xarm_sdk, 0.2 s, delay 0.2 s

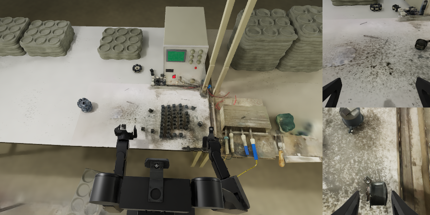R 398 -320 34, 58 0 -82, 0 -100 0, 40. L 453 233 93, 95 1 -32, 0 -100 -2, 99. Camera -95 -35 1268, 51 3 -86, 3 -100 -1
right.set_servo_cartesian([398.0, -319.6, 34.1, -179.9, -35.4, 0.2])
right.set_gripper_position(344)
left.set_servo_cartesian([453.1, 233.0, 92.7, -176.0, -71.0, -3.9])
left.set_gripper_position(841)

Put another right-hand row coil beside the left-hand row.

right.set_servo_cartesian([401.2, -322.4, 25.4, -180.0, -34.7, 0.3])
right.set_gripper_position(100)
